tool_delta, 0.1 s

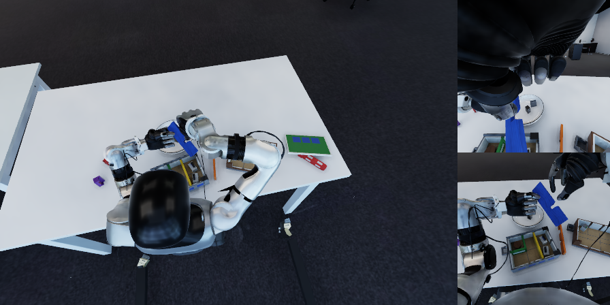R -141 570 401, -20 98 -4, 41 5 -91, 26, tips -12 -77 133, -12 -116 131, 0 -81 80, 14 -82 76, 29 -85 72. L -184 594 422, 86 -50 -11, 43 57 70, 7, tips -4 83 129, -8 103 128, 0 80 80, 14 84 74, 31 84 74. Camera 831, 0 87 50, 100 0 0

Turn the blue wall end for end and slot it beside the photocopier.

R506497500489498523504t500500500i500500500m500500500 L500500500500500500493m500500500r500500500
